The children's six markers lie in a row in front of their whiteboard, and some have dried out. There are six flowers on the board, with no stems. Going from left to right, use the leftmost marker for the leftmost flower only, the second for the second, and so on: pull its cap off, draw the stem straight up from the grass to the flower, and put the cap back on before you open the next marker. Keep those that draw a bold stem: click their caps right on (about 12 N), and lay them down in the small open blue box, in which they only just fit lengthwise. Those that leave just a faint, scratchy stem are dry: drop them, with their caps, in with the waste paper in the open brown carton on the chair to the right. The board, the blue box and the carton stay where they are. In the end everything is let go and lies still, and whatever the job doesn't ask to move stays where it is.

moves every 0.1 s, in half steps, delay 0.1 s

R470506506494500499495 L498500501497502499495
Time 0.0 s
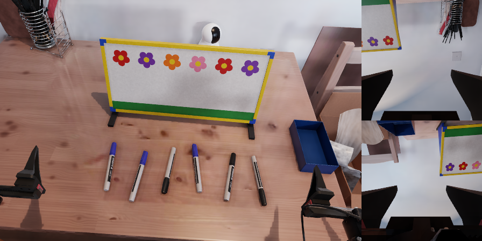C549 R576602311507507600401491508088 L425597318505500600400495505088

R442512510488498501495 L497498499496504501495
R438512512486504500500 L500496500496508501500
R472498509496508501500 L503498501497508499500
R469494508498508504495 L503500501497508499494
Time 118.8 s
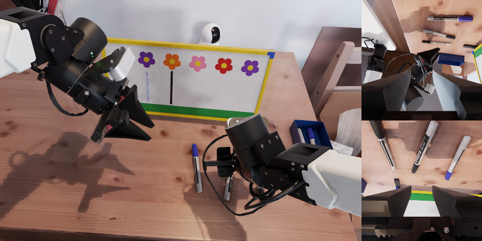C549 R534625331497578562400500496037 L488592323573566483509516598033

R437502496504500499500 L503502498498504501500
R453502498 L503502498
R467506501 L503502498498504501500
R473508503
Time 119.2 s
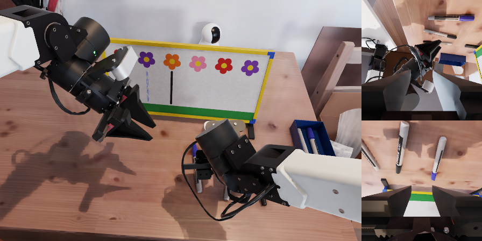C549 R523627330496577563400500494037 L489592323573566481510516598033

R478510503 L501500497
R481506503 L501500497
R486504504
R486502504 L502502499498502501500
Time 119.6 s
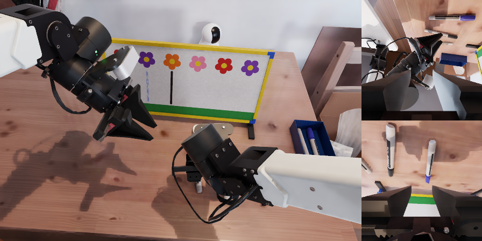C549 R519629330497578563400500495037 L489592323572566480511517598033

R488504503
R488504503 L502500499
R488504503504500499500
R492500503
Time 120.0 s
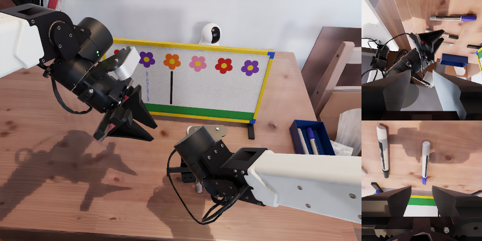C549 R516630330496577563400500495037 L489592323572566479512517598033

R498496504
hold
hold
hold
hold
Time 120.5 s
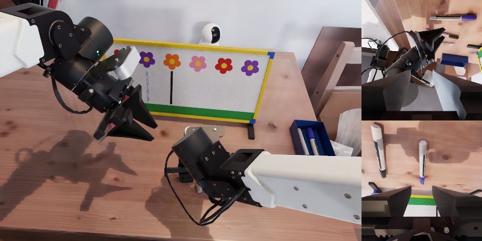C549 R515630330496577564400499494037 L490592323572566479512517598033

hold
hold
hold
hold
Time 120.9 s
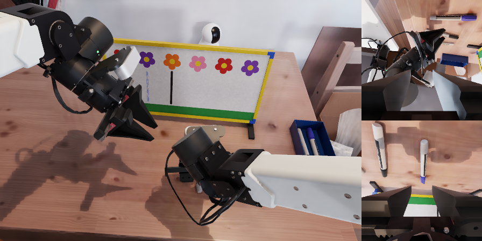C549 R515630331497576565400500495037 L490592323572566479512518598033

R500520500
R499542503
R501554504
R499552506
R500544507
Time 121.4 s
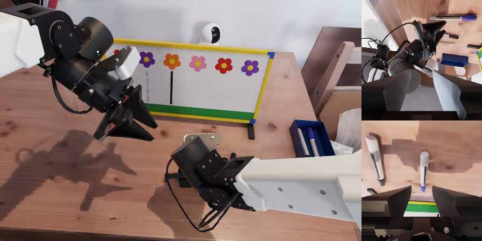C549 R515638331497577564400501495037 L490592323572566479512518598033

R499540506
R501528504499500503494
R501518502498500501494
R500508500498500501493
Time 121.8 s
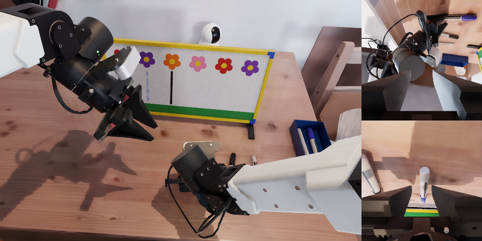C549 R515645332498576564400501495034 L490592323572566479512518598033

R499504498
hold
hold
hold
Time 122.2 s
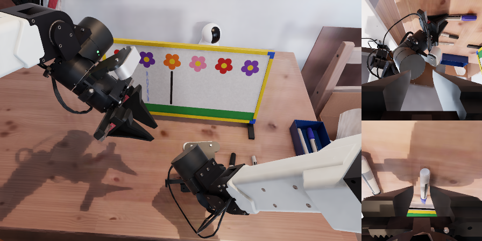C549 R516645332498577564400501495029 L490592323572566479512518598033

hold
R500502500501500502471
R500502500500500500471
R502502499500500500485
R502502499500500500489
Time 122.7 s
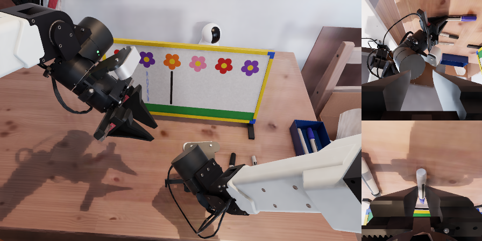C549 R515645332497576564400500495012 L490592323572566479512518598033

R502502499500500500489
R502502499500500500489
R501474497500496500490 L502500499
R501448497501490502490 L502502499
R499440496503482505490
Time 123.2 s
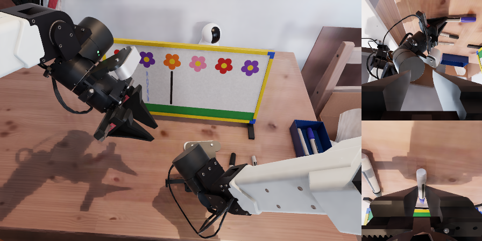C549 R515642331496576564400499494012 L490592323572566479512518598033

R500450493502474506490 L502502499
R499462488502466506490 L502504499
R497466488503460508490 L502502499
R492464488507456510490 L502500499
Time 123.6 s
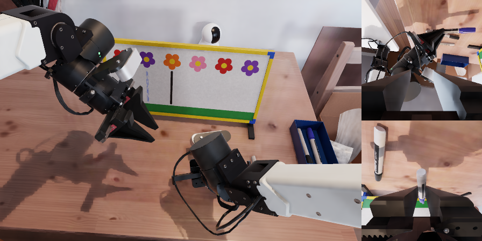C549 R516633330481575563403494478012 L490593323572566479512518598033

R492462488508456512490 L503502498
R492460488508456512490
R491458487508456512490
R492458484508454512490 L502500499
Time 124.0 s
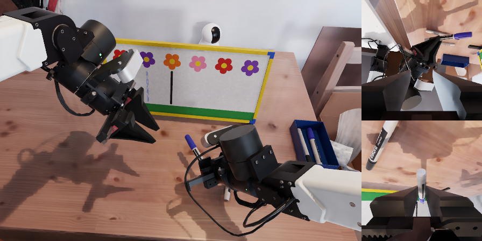C549 R516627327460571558412488454012 L490593322572566479512518598033

R492460481506454513490 L502502499
R494462480505454511490
R494462480505454511490 L502502499
R492458481508454512490
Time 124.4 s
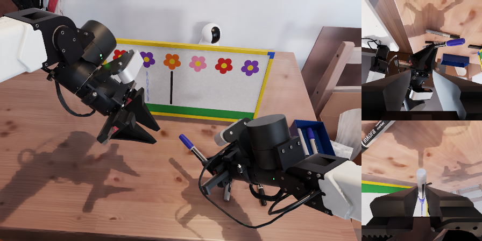C549 R516620325441566546428483433012 L491594322572566479512518598033

R492456481509454513490 L502502499
R492454481509454513490 L500504500
R493454478507454514490 L502504499
R492470484504470509490
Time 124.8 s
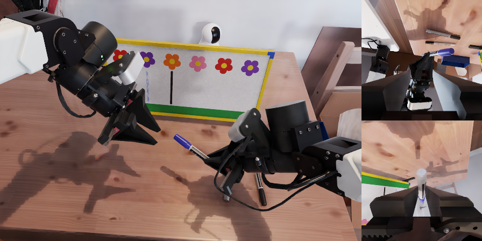C549 R516613322426560531450481416012 L491594322572566479512518598033

R494474484506472508490
R496472486506472508490
R496470486504472509490
R495478489503480508490
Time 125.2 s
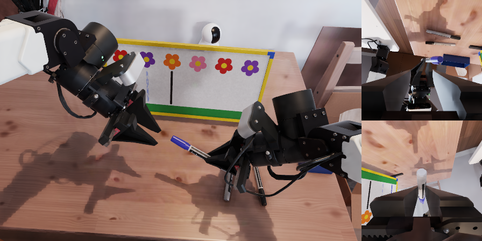C549 R515609320420556519465481408012 L491594322572566479512518598033

R496480491504482507490 L502502499
R496478491504482507490
R497476488503480508490
R497476488503480508490
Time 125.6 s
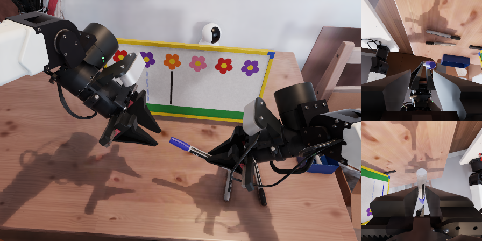C549 R515607319417554511475481405012 L491594322572566479512518598033

R497476488504480509490
R496482491503486508490
R496488493502492506490
R495490496
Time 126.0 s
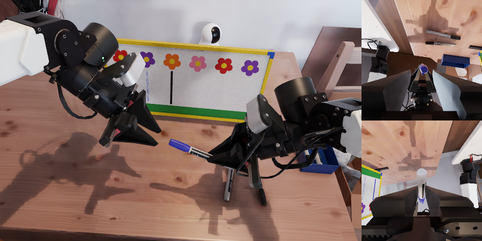C549 R515605317415552504484482403012 L491594322572566479512518598033

R496488498
R496488498
R496488498
R496492498
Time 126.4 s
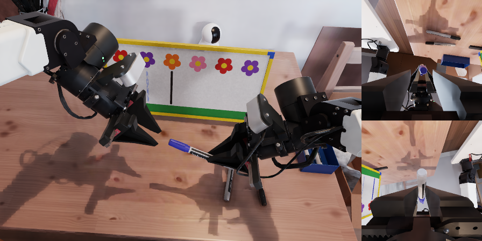C549 R515605317414551504485482403012 L491594322572566479512518598033

R499496498
hold
hold
hold
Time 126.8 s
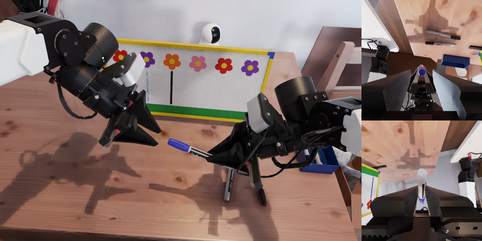C549 R515604317414550503485482403012 L491594322572566479512518598033

hold
L519508497
R500500500499500498490 L541516492
L551518490
L550520496
L533516499500500500493
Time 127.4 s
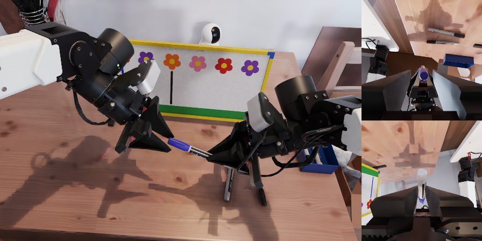C549 R515603317414551503485481403012 L499597319572566479513517598033

L518510502500500500493
L507504503498500501495
L504502502
L501502502500500500473
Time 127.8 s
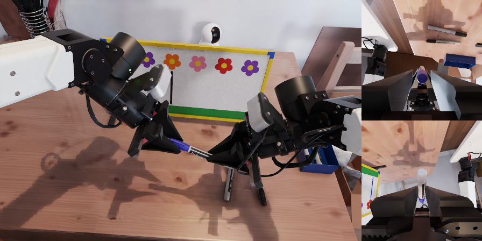C549 R515604317414551503485481403012 L502598319572566479513517598027

L500502500500500500473
L500504500498500501485
L500502500498500501486
L500502500500500500486
R508508502499502496490 L493502504502498503490
R515516504499506491490 L487502509503496505490
R521522506497508488490 L482504512503494508490
R524528508496510483490 L478504514503492508490
R527534508495510482490 L477504516503492508490
R531540511496512479490 L475506517504492509490
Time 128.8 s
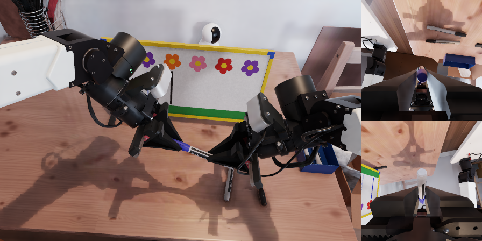C549 R515604317414551503485482403012 L502598320572566479513517598015

R535544510493514476490 L473508518505492511490
R538548511492516474490 L470508520503490512490
R544548509493514476490 L464504519503490512490
R550548507493514476490 L458502520502490511490
R557542498495510482490 L451494516501494509490
R536512486499498503490 L467480498498504497490
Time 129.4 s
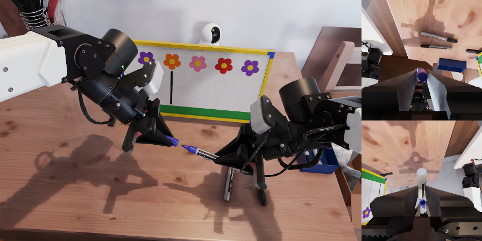C549 R521609318419558506479481404012 L497599323569570483507517598015

R511484481504490517490 L485478488499510491490
R499476481503488519490 L496480486498510489490
R492494503496508515490 L498484489499506491490
R491514526487528509490 L497486495498502494490
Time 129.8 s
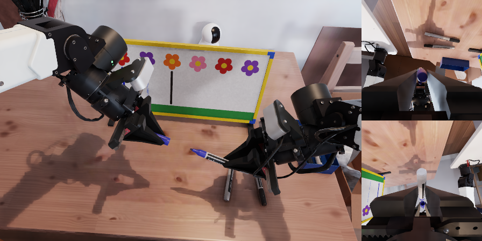C549 R523607316415553505483482403012 L494597322570568480511517598015

R492524542484538506490 L496488501
R492526546483542504490 L496488501
R493526548481544503490 L496490501
R493526548481544503490 L496490501
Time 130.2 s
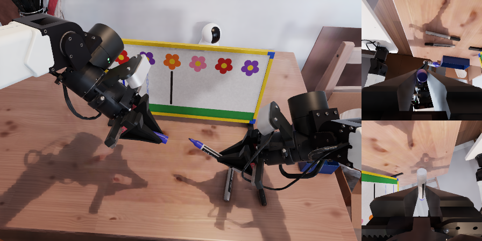C549 R521612322416552518464473411012 L493595322571568480512517598015

R493526548481544503490 L496490501
R493526548482544502490 L496490501
R494528549482546502490 L496492501
R496530551483546504490 L494492502
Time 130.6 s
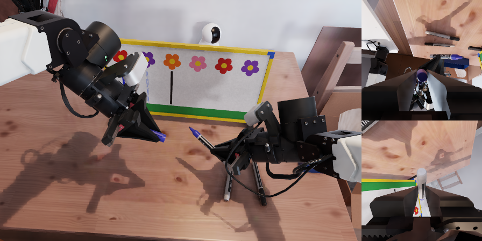C549 R520617331423554534442463427012 L492594322571568480512517598015

R496534558483546504490 L494492502
R493536565483546504490 L496492501
R497520545489530502490 L499492498
R499514542492526503490 L498492501
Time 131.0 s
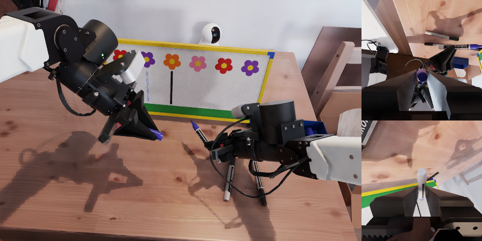C549 R518624340433558546427455449012 L491594323571568480512517598015

R496516544492528503490 L498492501
R496522544492528503490 L497492499
R499512527497520502490 L499494498
R501506526498516501490 L500494500
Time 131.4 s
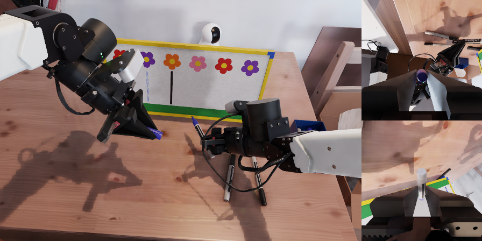C549 R517628346439561551420452463012 L490593323571568479512517598015

R501508526497516502490 L500494500
R499510524497516502490 L498494501
R500508522498514501490 L497496499
R499506520498512501490 L499496498
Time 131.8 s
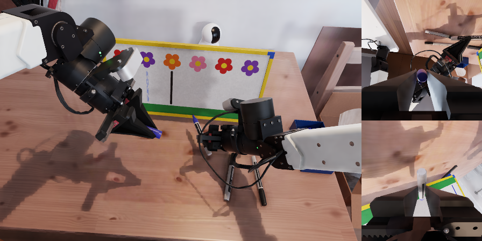C549 R516630350443562554418450470012 L490593323571567479512518598015

R502506521498512501490
R502506518498512501490 L500496500
R502506518498512501490 L498496501
R502502513500510500490
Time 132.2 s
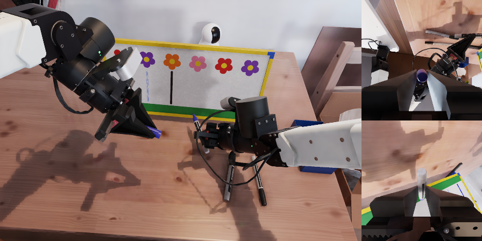C549 R516632352446563555417449476012 L490593323571567479512518598015

R504500509502506499490
R503498508
R504498507
R503500505
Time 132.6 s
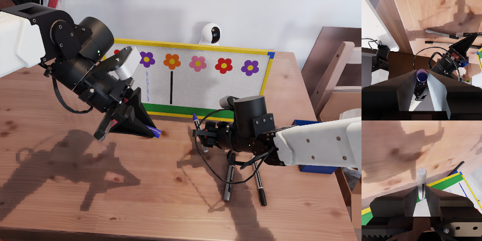C549 R515632353447563556417449478012 L490592323572567479512518598015

R503500505
R502500503
hold
hold
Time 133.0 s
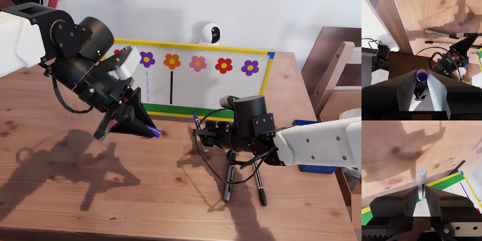C549 R516632353447563557416450478012 L490592323572567479512518598015

hold
hold
R502512513
R503520527
R505516526
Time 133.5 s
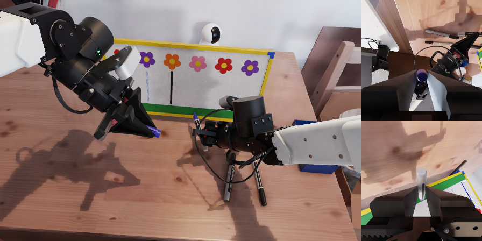C549 R516634355448564557416450479012 L490592323572567479512518598015

R502506521
R498486516
R500468514
R504442517
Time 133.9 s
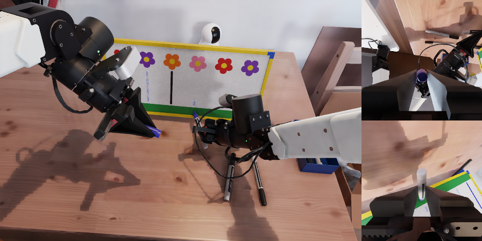C549 R516635358448564557416449480012 L490592323572567479512518598015

R505428518
R506446516
R507448514
R508440516
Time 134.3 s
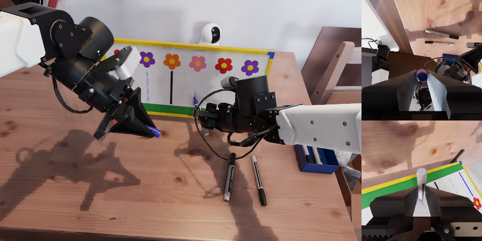C549 R516624360447563556417449479012 L490592323572567479512518598015

R506446516
R507446517
R509438518
R508446516
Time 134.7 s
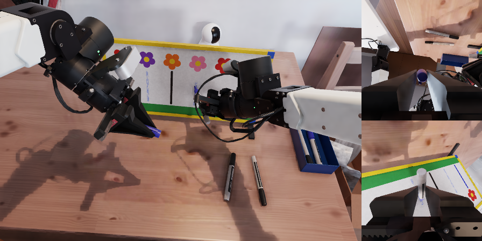C549 R516614362447564556417449479012 L490592323572567479512518598015

R509446518
R509442518
R507446507
R508458494
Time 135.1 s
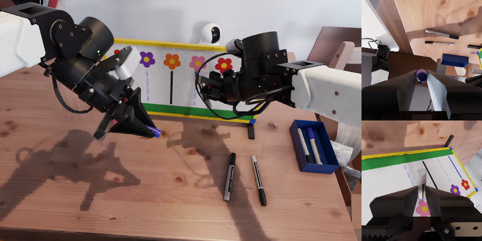C549 R516604365447563556417449479012 L490592323572567479512518598015

R506480462503496498490 L503502498
R503492436504486499490 L506504498
R498498446504486499490 L506504498
R501502451509476499490 L508504497
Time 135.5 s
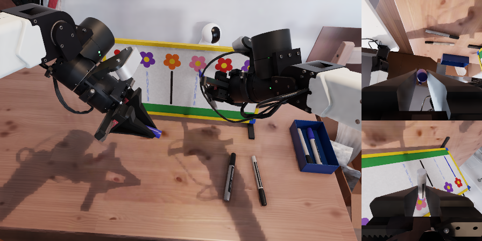C549 R517600358446562556417450476012 L490593323572566479513517598015

R504508442515466497490 L508506497
R507510435518460498490 L509506496
R507506435521458498490 L509506496
R507506435521458498490 L509504496
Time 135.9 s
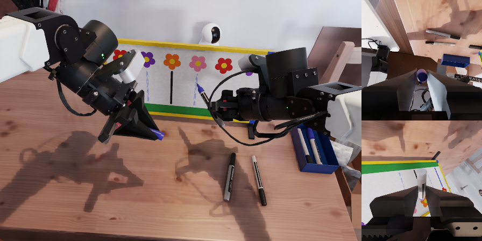C549 R519602346436559550423453457012 L491594322572566478513518598015

R505508435519456499490 L508504497
R504506442519456499490 L508504497
R505506446519456499490 L508506497
R504506449519456499490 L509504499
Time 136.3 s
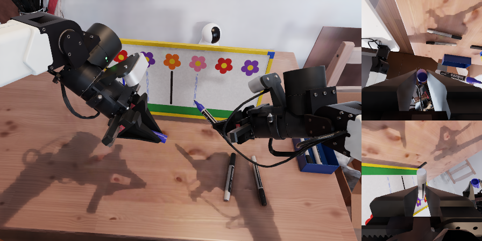C549 R520603335426555538437460434012 L493595321572566478513518597015

R503508447518456498490 L509504499
R504508445518456498490 L509506499
R504506445516458499490 L509506499
R502502463510470501490 L504504499
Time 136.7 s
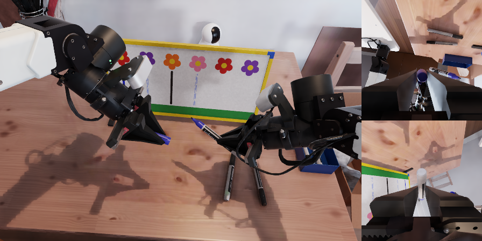C549 R522605327419553524455470416012 L494595321572566478513518597015

R501502466508474502490 L504504499
R502500467509474503490 L504504499
R502498467509474503490 L506504501
R501496476507480503490 L503504501
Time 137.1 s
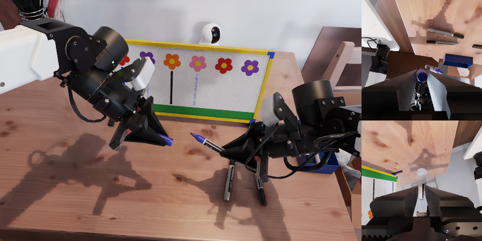C549 R523607321416553514469476408012 L495596321572566478513518597015

R496494479507484503490 L503504501
R491492479505484504490 L503504501
R487490480505484504490 L504504502
R487490480505484504490 L503504501
